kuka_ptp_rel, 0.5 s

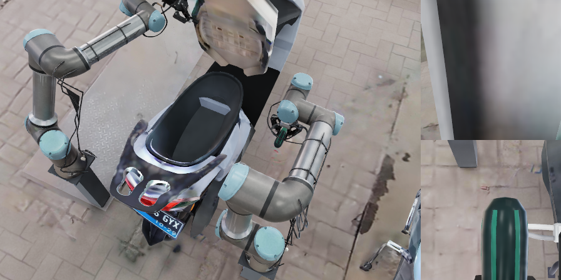R joints 88 -89 101 -91 -90 -1, 445 -376 741, -20 0 -98, 2 100 0, 33. L joints 67 -64 64 -134 -137 -124, 689 122 1007, 14 -86 -49, -96 0 -29, 72. Camera -351 -410 2066, 43 20 -88, 42 -91 0

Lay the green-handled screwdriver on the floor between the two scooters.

R: PTP_REL {A1 -9.03, A2 10.24, A3 8.07, A4 -19.01, A5 -1.44, A6 -9.34}
R: GRIP(0.0)
L: GRIP(31.7)
